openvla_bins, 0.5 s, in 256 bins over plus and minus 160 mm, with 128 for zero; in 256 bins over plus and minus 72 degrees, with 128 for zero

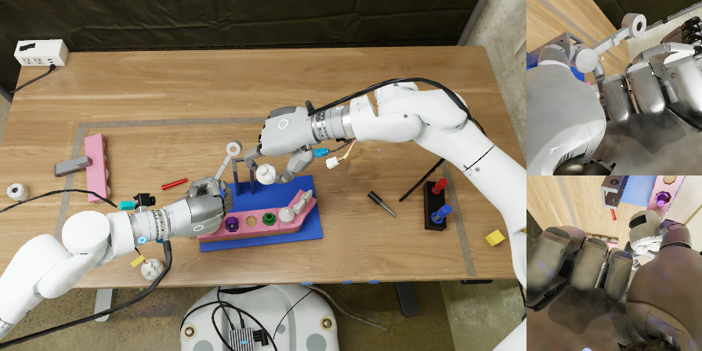R 12 -8 848, -13 46 88, 86 49 -13, 39, tips -66 -140 228, -63 -192 230, -31 -146 129, -10 -149 126, 9 -156 117. L -105 17 876, 11 -70 70, 99 3 -13, 27, tips -51 146 218, -51 185 220, -20 149 122, 1 151 118, 20 157 110. Camera 1036, 0 -42 -91

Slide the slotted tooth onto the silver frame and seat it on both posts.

128 128 128 128 128 128 0 128 128 128 128 128 128 128 128 128 128 128 128 128 128 128 159 115 126 112 118 164 0 128 128 128 128 128 128 128 128 128 128 128 128 128 128 128
